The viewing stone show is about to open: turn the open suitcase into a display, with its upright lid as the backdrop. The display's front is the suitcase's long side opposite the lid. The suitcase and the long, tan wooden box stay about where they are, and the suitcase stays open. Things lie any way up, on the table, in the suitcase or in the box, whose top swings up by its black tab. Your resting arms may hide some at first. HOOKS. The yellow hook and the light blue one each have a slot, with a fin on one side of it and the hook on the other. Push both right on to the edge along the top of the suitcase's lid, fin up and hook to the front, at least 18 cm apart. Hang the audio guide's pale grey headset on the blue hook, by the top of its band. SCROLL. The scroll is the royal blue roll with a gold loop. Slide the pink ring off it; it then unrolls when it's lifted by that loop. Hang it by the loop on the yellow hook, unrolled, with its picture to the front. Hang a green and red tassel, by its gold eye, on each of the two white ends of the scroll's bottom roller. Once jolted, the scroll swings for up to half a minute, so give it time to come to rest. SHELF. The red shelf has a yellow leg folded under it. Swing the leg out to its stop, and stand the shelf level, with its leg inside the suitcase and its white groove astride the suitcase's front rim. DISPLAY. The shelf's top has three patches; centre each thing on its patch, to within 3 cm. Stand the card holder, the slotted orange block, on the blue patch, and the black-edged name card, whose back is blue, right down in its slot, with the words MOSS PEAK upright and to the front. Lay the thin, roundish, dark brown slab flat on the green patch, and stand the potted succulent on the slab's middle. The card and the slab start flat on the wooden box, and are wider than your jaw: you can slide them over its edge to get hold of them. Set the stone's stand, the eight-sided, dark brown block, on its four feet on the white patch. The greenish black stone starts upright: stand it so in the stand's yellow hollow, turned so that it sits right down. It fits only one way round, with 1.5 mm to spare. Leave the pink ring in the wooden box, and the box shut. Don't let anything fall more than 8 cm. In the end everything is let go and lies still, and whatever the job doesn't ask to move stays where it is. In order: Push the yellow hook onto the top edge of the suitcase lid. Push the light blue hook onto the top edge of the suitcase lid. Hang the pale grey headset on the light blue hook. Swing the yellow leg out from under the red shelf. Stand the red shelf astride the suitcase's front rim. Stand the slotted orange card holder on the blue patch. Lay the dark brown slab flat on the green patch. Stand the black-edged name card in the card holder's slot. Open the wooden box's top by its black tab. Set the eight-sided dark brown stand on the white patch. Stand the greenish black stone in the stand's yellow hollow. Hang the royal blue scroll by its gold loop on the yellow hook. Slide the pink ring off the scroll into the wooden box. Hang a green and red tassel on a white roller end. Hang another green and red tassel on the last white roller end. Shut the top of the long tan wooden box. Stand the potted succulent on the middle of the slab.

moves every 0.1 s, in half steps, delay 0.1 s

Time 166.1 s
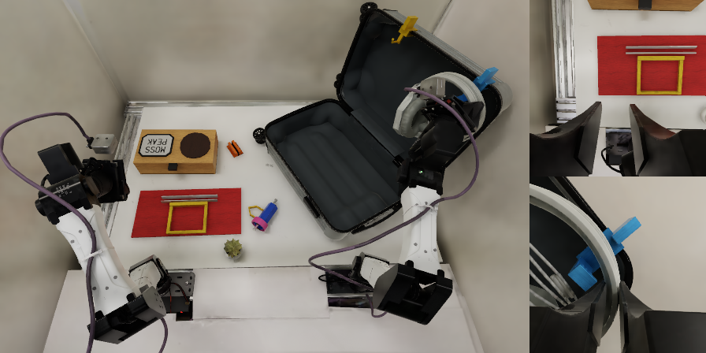C559 R626620376562471573529422445013 L405669341496575566600500506031

R498532501
R497530499
R497526499
R497526499
